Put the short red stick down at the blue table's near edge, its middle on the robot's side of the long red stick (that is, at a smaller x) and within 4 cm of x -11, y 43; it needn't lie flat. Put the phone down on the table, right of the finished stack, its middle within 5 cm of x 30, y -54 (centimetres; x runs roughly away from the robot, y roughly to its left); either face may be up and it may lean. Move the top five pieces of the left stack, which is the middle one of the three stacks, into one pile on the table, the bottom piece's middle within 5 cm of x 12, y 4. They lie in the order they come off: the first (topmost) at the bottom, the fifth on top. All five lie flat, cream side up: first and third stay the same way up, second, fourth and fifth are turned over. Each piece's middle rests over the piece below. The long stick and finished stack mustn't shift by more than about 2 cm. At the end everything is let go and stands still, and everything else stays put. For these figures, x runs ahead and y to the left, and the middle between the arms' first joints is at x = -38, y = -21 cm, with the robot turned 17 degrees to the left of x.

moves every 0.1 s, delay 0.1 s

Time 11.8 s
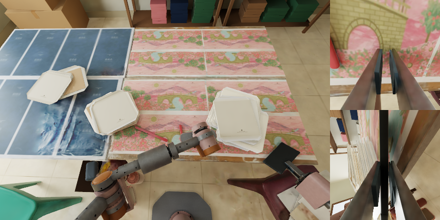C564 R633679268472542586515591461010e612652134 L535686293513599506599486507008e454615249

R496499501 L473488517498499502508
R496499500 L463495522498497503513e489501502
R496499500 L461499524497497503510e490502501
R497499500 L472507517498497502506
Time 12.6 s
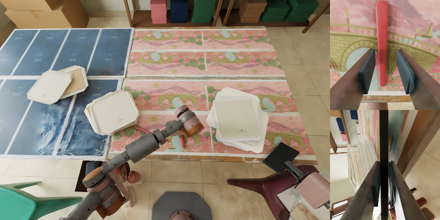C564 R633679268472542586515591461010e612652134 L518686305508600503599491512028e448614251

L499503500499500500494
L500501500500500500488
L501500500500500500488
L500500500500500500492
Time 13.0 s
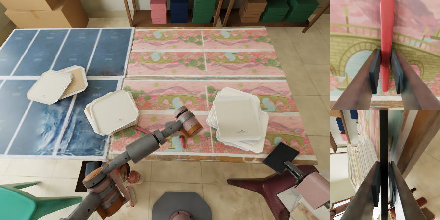C564 R633679268471542586514591461010e612652134 L517688305508600502599492512013e449614251

L500500500500500500493
L500500500500500500494
L500500500500500500495
R503496504500504500500 L498491500500500500495
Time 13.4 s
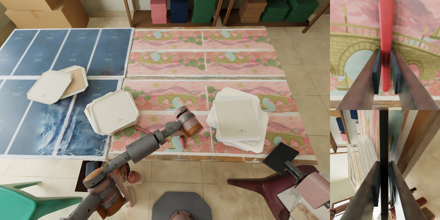C564 R633679268471542586515591461010e612652134 L517688305508600502599492512012e448614251

R506492509500508500500 L496482499500500500504
R513487519499512500500 L487466498500503500500
R519484528498515499500e495506518 L477454497500505500500
R523487534498514498500e503509527 L456466494500513500500
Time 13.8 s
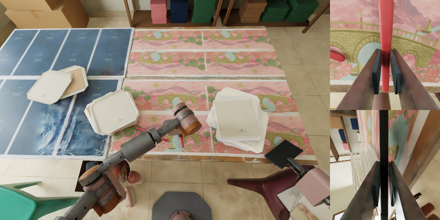C564 R637676274483543589507590457010e608653138 L514678304508600501599492509012e443614252

R523492536498510498500 L439483490500521500500
R524495538497508499500 L429494489500523500500e438516491
R525496539497508499500 L426500489500523500500e439516485
R526497538497508499500e511506543 L427501488500522500500
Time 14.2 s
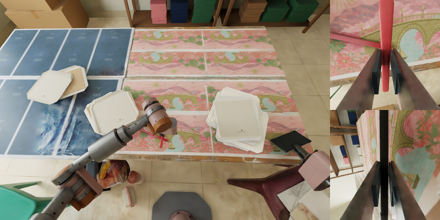C564 R647673288498547588501588453010e610656152 L490671301508600499597492477012e421616252

R525497538497507499500e513504541 L428500488500523500500
R517504525499504498500 L428500488500523500500
R508510514500502499500 L427501488500523500500e444497478
R503513505499501500514 L427501488500523501500e447495476
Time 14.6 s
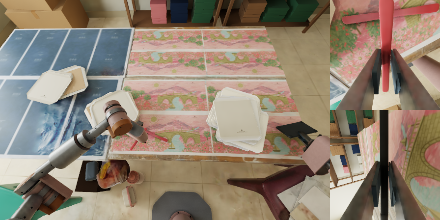C564 R656675301506550586498587450010e613658166 L456671296508600496579491439012e393616245

R501511501 L428500488500522501500
R500511497497500500507e508500495 L428500488500523500500
R500512493495500500500e509500496 L426500488500523501500
R501513490492500500509 L427500487500522501500
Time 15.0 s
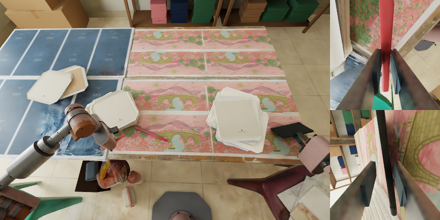C564 R656678301506552585497585448024e614658166 L430671293505600494555492417012e374612237

R500513488490500500508 L427500487500522500500
R500508484493500499500 L431510488500521500500e466487468
R501502481497500499500 L435519489500519501500e473492469
R501501482e505500482 L459531492500509501500
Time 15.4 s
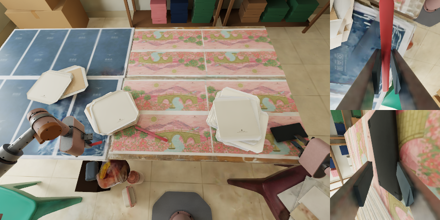C564 R656681294506561579497580440032e615658165 L399675289503600493519492402012e357606225

R500500484e506499482 L482541495
R501500490 L495531497
R500501497 L499518498
L500508499500500500517
